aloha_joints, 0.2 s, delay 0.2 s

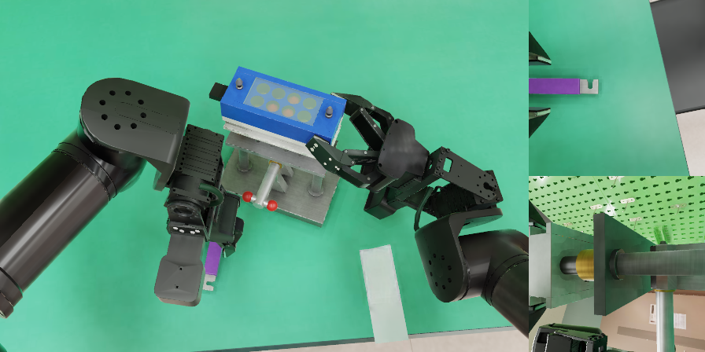R joints -36 -18 62 -42 112 44 -55, 557 -42 211, 38 86 34, -91 41 1, 62. L joints -57 23 -69 -61 -48 -65 -70, 456 114 63, 0 0 -100, 20 98 0, 40. Camera 150 52 831, 47 -2 -88, -5 -100 0
[-0.998, 0.406, -1.196, -1.073, -0.839, -1.137, -1.225, 0.38, -0.634, -0.322, 1.075, -0.741, 1.950, 0.776, -0.968, 0.58]

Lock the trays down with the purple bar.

[-0.986, 0.361, -1.229, -0.981, -0.991, -1.132, -1.061, 0.38, -0.634, -0.315, 1.072, -0.729, 1.946, 0.779, -0.978, 0.71]
